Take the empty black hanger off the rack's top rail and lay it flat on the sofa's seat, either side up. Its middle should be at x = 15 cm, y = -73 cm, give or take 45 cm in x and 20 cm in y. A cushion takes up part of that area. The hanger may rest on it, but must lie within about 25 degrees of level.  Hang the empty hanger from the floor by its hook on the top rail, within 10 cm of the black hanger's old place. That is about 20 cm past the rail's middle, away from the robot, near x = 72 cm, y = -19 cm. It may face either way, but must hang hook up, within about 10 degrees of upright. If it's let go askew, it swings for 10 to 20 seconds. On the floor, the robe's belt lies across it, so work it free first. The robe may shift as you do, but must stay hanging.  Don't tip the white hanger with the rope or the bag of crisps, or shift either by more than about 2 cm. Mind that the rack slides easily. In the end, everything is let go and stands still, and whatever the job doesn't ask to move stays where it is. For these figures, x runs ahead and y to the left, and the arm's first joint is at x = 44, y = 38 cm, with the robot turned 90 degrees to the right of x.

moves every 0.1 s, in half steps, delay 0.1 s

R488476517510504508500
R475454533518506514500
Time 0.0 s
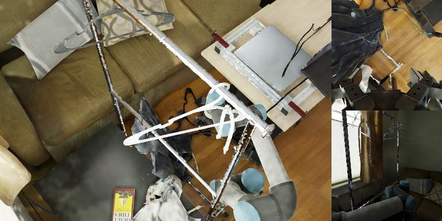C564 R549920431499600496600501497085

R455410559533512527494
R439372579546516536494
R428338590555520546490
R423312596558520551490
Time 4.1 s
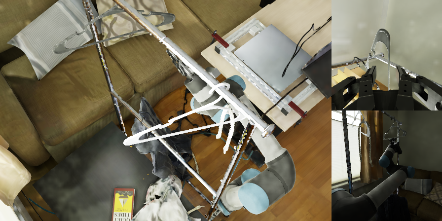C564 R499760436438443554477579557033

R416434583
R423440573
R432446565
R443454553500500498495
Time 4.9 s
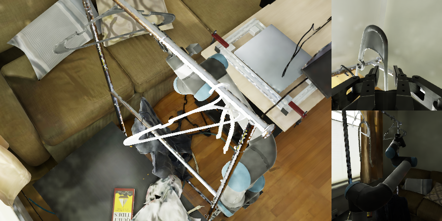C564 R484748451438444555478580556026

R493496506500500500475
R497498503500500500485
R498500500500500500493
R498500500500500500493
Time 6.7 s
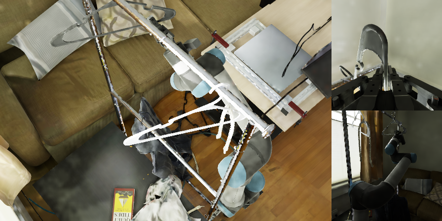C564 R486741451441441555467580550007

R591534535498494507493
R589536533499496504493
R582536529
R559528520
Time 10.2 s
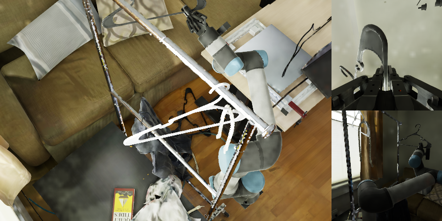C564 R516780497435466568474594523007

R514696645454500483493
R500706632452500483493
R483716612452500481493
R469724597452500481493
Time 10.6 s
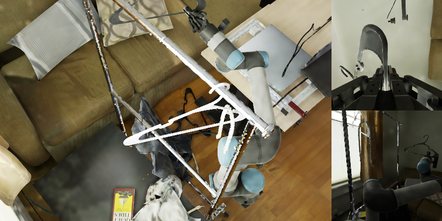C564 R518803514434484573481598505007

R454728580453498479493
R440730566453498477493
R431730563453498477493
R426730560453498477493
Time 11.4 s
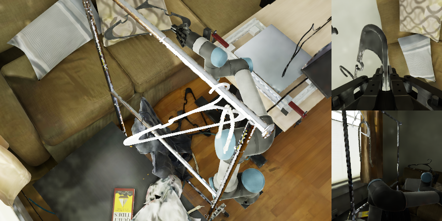C564 R504856531434524571498594466007

R421724571454500481493
R420722566456500482493
R421724557458498482493
R421726549460498481493
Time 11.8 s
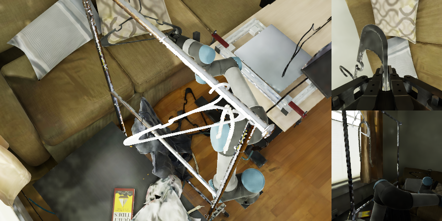C564 R495883540436542565505586449007

R423728538462498481493
R423730530465498482493
R425730521467498482493
R427732512469498483493
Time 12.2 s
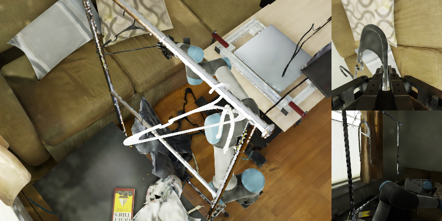C564 R486910544440556557511576436007

R429732505469500483493
R430734501471500484493
R430734499472500486493
R430734501474500486493
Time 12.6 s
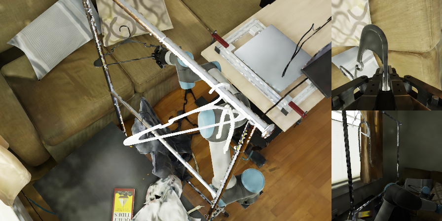C564 R478937545444567549516566427007

R431724503474500488493
R433714504476500487493
R443688504479500491493
R451662504484500492493
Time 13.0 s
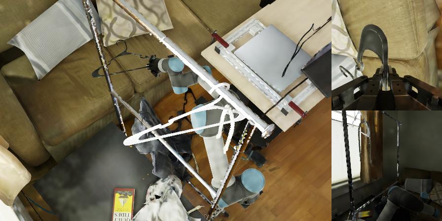C564 R470963545447574541519558420007

R462634505488498495493
R470614505491498496493
R477596506495498497493
R481584507
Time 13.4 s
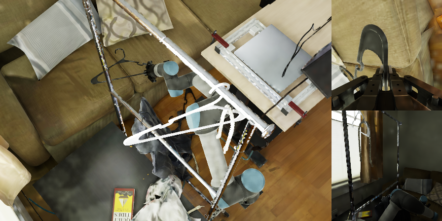C564 R467979546449577537520553418007

R485562506
R489542505
R492526502
R494514501
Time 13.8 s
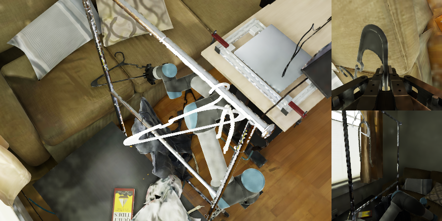C564 R465985547449578537521553417007

R494510501
R494506500
R494506500
R494506500
R494504500
R496504501
R496504501
R496504501
R496504501
R498504499
R498502499
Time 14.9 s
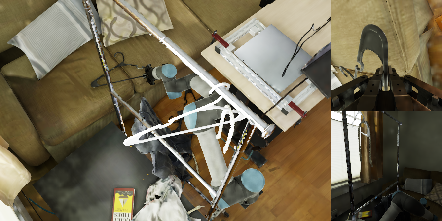C564 R465987547449578537521553418007

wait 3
R503494497500500500518
R507488494500500500518
R517472487500500500521
R528456481500500500521
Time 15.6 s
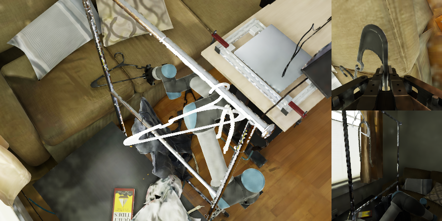C564 R465986546449578537521553418014

R550448471501496496516
R569442462502492491505
R607464449507478478500
R637486437510466465500
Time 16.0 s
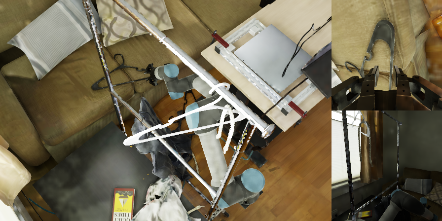C564 R471981543450579536524553418029

R662524433516452451500
R679556432520444439500
R673602442520436433500
R661636451519434429500
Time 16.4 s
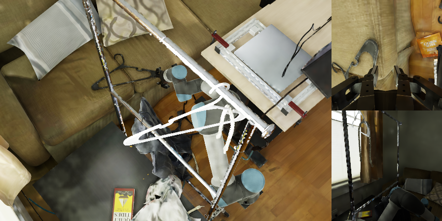C564 R490985535461586533550550430030

R636670466517434430500
R614692478518434432500
R597710490516436434500
R585720501517440438500
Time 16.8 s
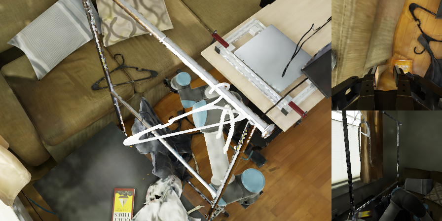C564 R503999532476592532577538449030

R577726512516444442500
R571726521515448447500
R568726532511456454500
R566724539511462460500
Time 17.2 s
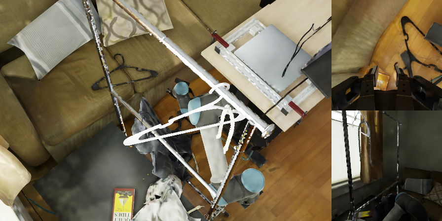C564 R514999534492593535595518474030

R566720548506470467500
R566718556506476474500
R562700559505482480500
R556684560504486484500
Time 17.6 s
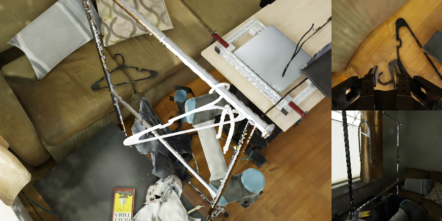C564 R521999540500593537599505486030

R548650552503490489500
R540622544502492491500
R528582528500494494500
R519552518
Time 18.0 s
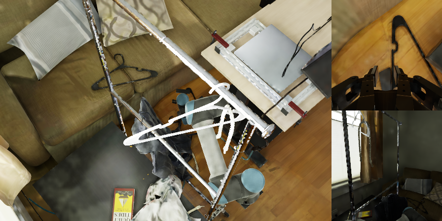C564 R526999546503592539600501491030

R513528509
R509514504
R507508502
R507504502
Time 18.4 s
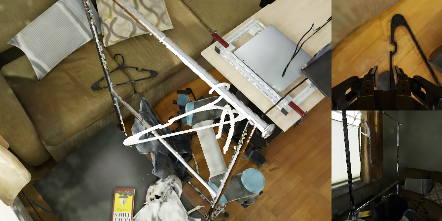C564 R527999547503592539600500492030

R506502500
R506502500
R506502500
R506502500
R506502500
R506502500
R504502501
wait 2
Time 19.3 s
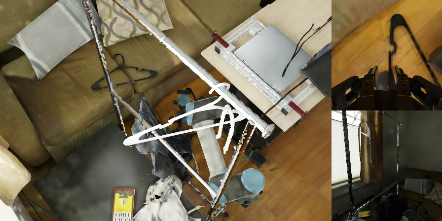C564 R527999547503592539600500492030

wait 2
R505524505504500501494
R511550510508500500494
R516574516512500499492
R520592522514500499490
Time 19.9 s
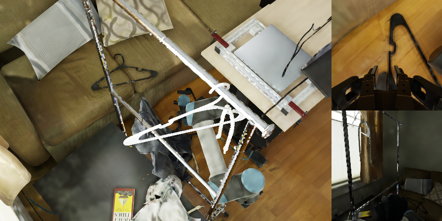C564 R528999548503592540600500492025

R518590524512500499500
R517584527510500500500
R513574526506500500500
R509564527
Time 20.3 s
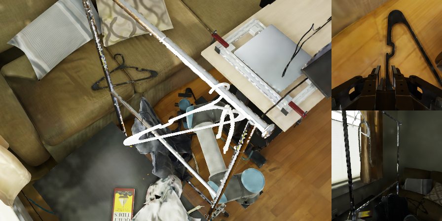C564 R531999551504590544600500492019

R505550521
R502540516
R500532510
R500526506
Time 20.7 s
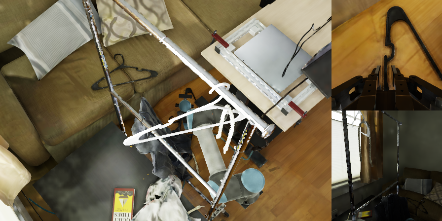C564 R531999553504589545600500492019

R499518502
R498512500
R498506500
hold
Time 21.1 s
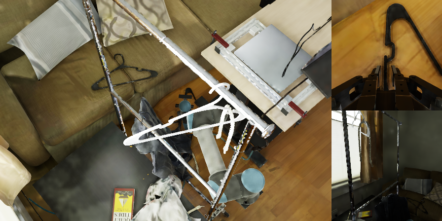C564 R531999553504589545600500492019

hold
hold
hold
R500500498500500500481
R500500498500500500481
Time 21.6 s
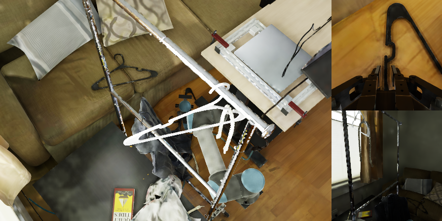C564 R531999554503589545600500492019

R500500500500500500481
hold
R500500500500500500491
R500500498500500500493
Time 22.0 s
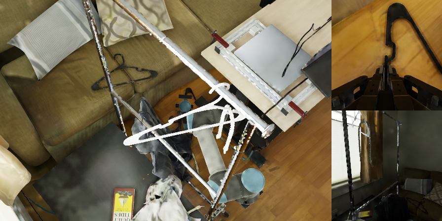C564 R531999554503589545600500492007

R500500498500500500493
R500500498500500500493
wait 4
R500496500501500498493
R500492500503500497493
R500492508503504497493
R499492519503508497493
R497494530502514500493
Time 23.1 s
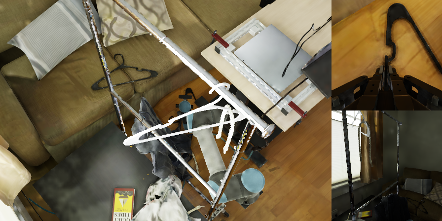C564 R531999554504589546600500491007

R497496536502516500493
R497496544502520500493
R496496550502522500493
R500496556500524500493
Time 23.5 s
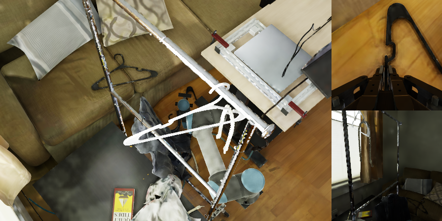C564 R531999557507588546599499485007

R501498560500526500493
R503498561500526500493
R505498563500528500493
R507496562502528500493
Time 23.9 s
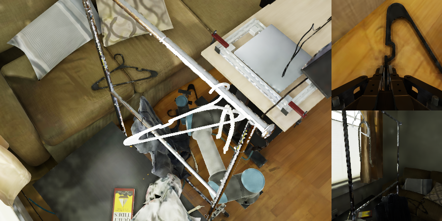C564 R532999565513589545596499474007

R509496562502528500493
R512496555502524500493
R512496549500522500493
R511492543500520502493
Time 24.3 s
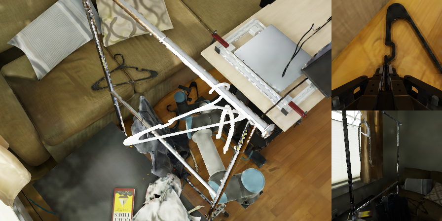C564 R533999571518588543593499463007

R511488536499518504493
R508476531499516511493
R507468527498514517493
R504460524500514523493
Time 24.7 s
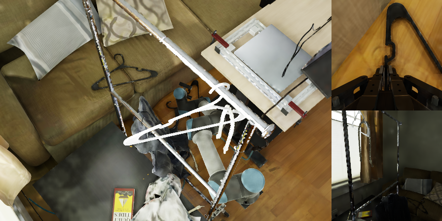C564 R534999575518589541590502457007

R502448524499514527493
R501446522499512527493
R501446520500512527493
R500456518500508518493
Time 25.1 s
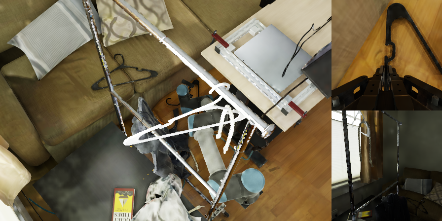C564 R534999577511591539587511452007

R501466514501506512493
R501476512502504508493
R500482510
R500484510
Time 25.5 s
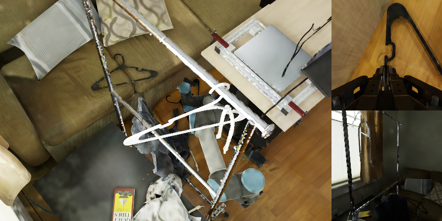C564 R534999577507592539585515450007

R500486510
R500486510
R500488508
R501490506
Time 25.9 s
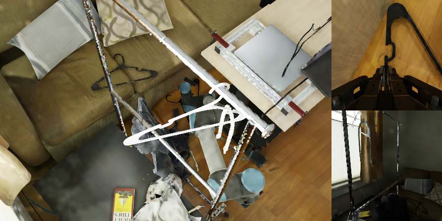C564 R534999578506592540585516450007

R501492506
R501492506
R501492506
R501492506
R501492506
R501494506
R501494504
R499494504
R499494504
R499494504
R499494504
R499494504
R499496504
R500496502
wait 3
